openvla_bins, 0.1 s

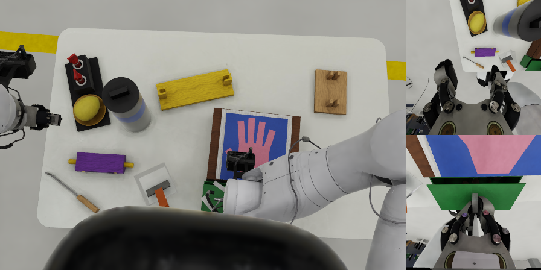R 93 177 989, 0 20 98, 99 10 -3, 12. L -351 -35 826, 1 3 100, 100 7 -1, 78. Camera 1092, 0 -20 -98

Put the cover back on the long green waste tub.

128 126 128 128 128 128 0 128 128 128 128 128 128 163
